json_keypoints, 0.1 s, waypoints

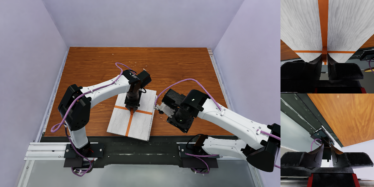R 85 -199 151, -1 -1 -100, 85 -53 0, 26. L 204 50 93, 3 -4 -100, -21 -98 3, 14. Camera -118 20 844, 49 -1 -87, 0 -100 2
{"right": {"points": [85.6, -198.4, 271.3, 65.2, -187.0, 151.3, 104.3, -211.7, 151.3]}, "left": {"points": [199.6, 54.8, 212.4, 199.9, 33.1, 93.2, 207.2, 66.2, 92.0]}}

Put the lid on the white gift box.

{"right": {"points": [85.0, -197.9, 271.3, 65.3, -186.9, 151.2, 104.2, -211.7, 151.4]}, "left": {"points": [202.8, 49.6, 206.2, 202.6, 34.2, 86.7, 206.8, 53.7, 85.9]}}
